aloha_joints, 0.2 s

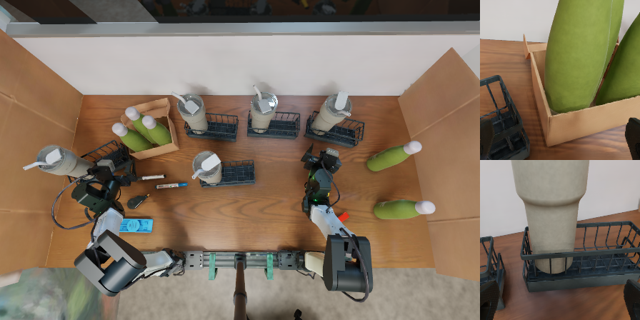R joints -2 90 29 49 18 2, 418 -324 168, 91 -36 -21, -36 -93 2, 90. L joints 46 98 43 27 48 15, 374 465 158, 95 -7 -31, -4 -100 9, 90. Camera 149 2 981, 27 0 -96, 0 -100 0
[0.800, 1.703, 0.758, 0.467, 0.830, 0.267, 0.99, -0.041, 1.565, 0.507, 0.851, 0.312, 0.044, 0.99]

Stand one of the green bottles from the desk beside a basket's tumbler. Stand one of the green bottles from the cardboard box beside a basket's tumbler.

[0.762, 1.708, 0.831, 0.450, 0.864, 0.313, 1.00, -0.237, 1.515, 0.470, 0.864, 0.177, 0.031, 1.00]
